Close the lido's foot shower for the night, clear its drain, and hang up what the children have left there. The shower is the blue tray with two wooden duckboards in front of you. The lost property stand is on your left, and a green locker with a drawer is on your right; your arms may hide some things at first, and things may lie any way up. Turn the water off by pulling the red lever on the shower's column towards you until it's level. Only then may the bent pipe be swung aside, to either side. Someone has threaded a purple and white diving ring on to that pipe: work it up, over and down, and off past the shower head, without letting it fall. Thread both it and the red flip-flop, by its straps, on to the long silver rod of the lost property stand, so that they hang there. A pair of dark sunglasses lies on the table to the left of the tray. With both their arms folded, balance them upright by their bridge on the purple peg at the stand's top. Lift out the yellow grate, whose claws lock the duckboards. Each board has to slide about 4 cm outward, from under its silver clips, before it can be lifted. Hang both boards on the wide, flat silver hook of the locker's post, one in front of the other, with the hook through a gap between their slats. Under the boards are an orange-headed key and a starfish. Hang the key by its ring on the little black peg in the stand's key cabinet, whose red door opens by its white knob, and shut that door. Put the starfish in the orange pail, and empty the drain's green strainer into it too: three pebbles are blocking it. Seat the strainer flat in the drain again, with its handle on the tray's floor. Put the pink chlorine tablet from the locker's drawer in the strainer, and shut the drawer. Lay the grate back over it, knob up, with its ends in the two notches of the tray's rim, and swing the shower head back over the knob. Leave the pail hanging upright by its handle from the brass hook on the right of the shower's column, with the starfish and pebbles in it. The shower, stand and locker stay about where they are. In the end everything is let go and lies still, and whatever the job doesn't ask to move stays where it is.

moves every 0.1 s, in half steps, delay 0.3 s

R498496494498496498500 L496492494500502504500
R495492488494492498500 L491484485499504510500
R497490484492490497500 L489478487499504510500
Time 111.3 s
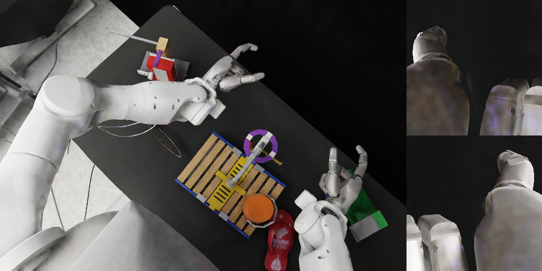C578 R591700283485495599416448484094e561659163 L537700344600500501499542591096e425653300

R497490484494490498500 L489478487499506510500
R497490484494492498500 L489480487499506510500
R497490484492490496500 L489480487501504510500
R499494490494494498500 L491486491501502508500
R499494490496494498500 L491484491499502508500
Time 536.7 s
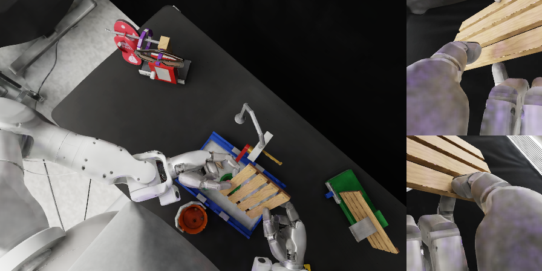C578 R537681248434472570443457430003e553654127 L514682264583482447555546570021e389660289

L492502507
L492502505
L492504505
L492504505
L494502506
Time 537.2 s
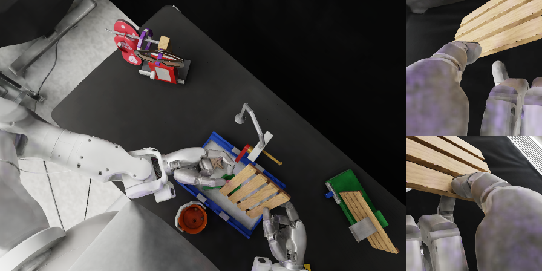C578 R537681248434472570443457430003e553654127 L512682266583482447555546570021e387657289

L494502506
L494502504
L494502504
L492502505
L492502505
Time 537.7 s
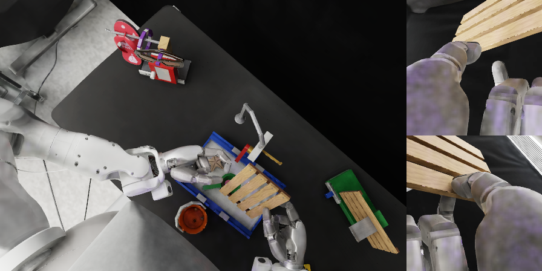C578 R537681248434472570443457430003e553654127 L510683267583482447555546570021e385656289

L494502504e491504491
L494502504e491504491
L492506503
L494502506
L496502502
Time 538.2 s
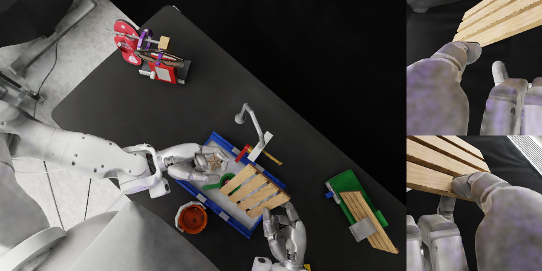C578 R537681248434472570443457430003e553654127 L508683268583482447555546570021e384656288

hold
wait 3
R510506497496500494500 L509500509500498500500
R518510493491500487500 L519498517498496502500
R523510491489500487500 L521494519496496502500
R523510491489500487500 L521494517496498502500
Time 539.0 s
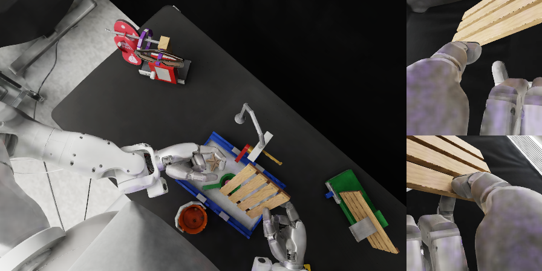C578 R538682248434474570442458430003e553653126 L508683269583482447554546570021e383655288

R514508493491500489500 L515498513
R516508493491500489500 L517502509
R523510491489498487500 L524504508498502502500
R523510491489498485500 L528502508
R523510491489500485500 L528504508500502502500
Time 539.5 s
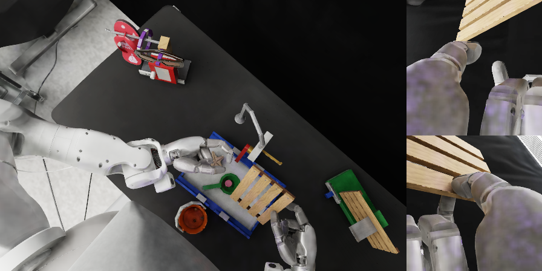C578 R543684246432489572438458434003e554649124 L513683273584482449552549570021e386657288

R514508495493500492500 L518502503
R514508495493500492500 L506500500
R521510491489500487500
R525510490489500485500
R523512489489500485500
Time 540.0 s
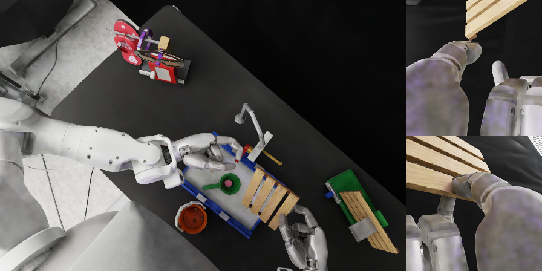C578 R548687244431503572433459438003e555644123 L518683275584482448553550569021e390660289

R512508495493500492500
R514506495493500492500
R521510491489498485500
R525512492487498485500
R523510491487500485500
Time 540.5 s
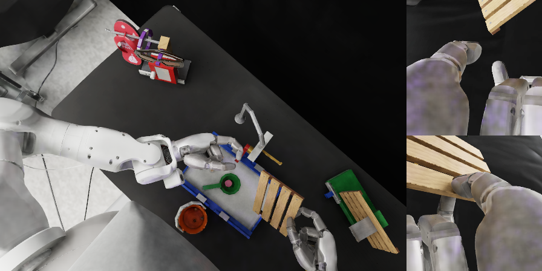C578 R553689242432517572429461442003e555641122 L518683275584482448553550569021e390660289

R512506493493500492500
R514506495493500492500
R520510493489500487500
R525512490489500485500
R525512490489500485500
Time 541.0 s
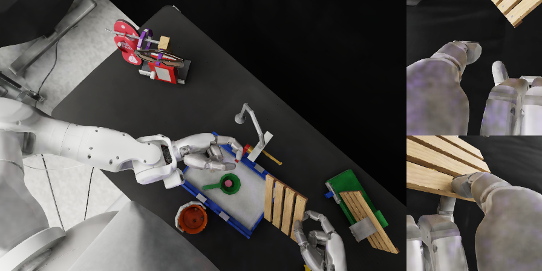C578 R558692240435532569425464445003e555639121 L518683275584483448553550569022e390660289

R514506495493500492500
R512506495493500492500
R521510491489500487500
R525512492489500485500
R523512491489498485500
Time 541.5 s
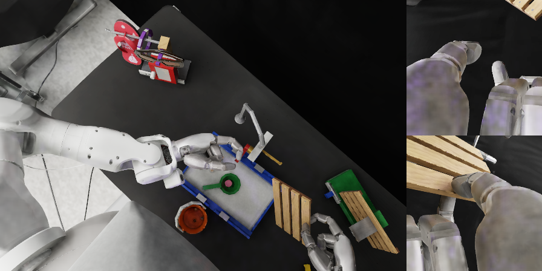C578 R564695238439545565420468449003e555637120 L518683275584483448553550569022e390660289

R512506493493498492500
R514506493493500492500
R521512491489500487500
R523512491487500485500
R523510491487500485500
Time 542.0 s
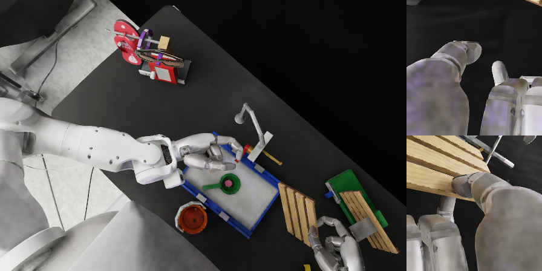C578 R569697236445558560417473451003e555636120 L518683275584483448553550569022e390660289

R514506495493500492500
R514506495493500492500
R521510491489500487500
R523512491489500487500
R523512491489500485500
